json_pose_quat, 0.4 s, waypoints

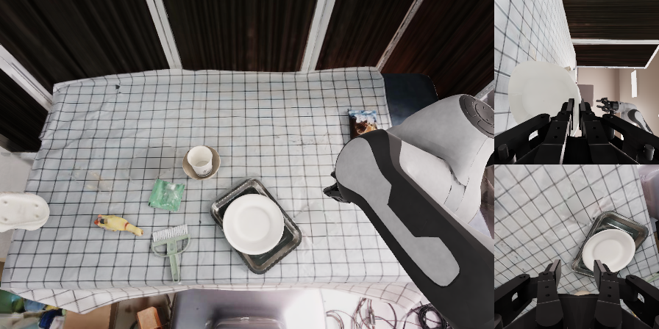R 463 -203 251, 7 29 -95, -88 46 7, 40. L 401 673 156, 45 -89 -11, 5 -10 99, 6. Camera 233 -17 865, 40 2 -92, 3 -100 -1
{"right": {"position": [0.463, -0.203, 0.251], "rotation": [0.108, -0.508, 0.848, 0.107], "gripper": 0.040}, "left": {"position": [0.401, 0.673, 0.156], "rotation": [0.650, 0.724, 0.173, 0.153], "gripper": 0.006}}

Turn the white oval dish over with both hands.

{"right": {"position": [0.459, -0.182, 0.247], "rotation": [0.092, -0.548, 0.802, 0.220]}, "left": {"position": [0.398, 0.649, 0.206], "rotation": [0.677, 0.716, 0.091, 0.147], "gripper": 0.000}}
